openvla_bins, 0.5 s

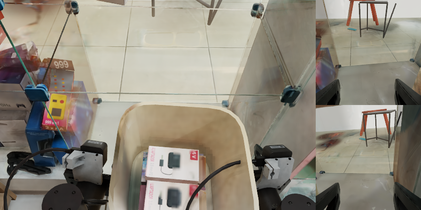R 178 99 561, -14 -72 68, 99 -4 15, 64. L -112 96 575, 16 -68 72, 99 11 -12, 63. Camera 809, 0 -62 -79

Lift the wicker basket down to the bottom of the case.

122 117 207 127 128 126 168 132 116 208 126 130 129 169
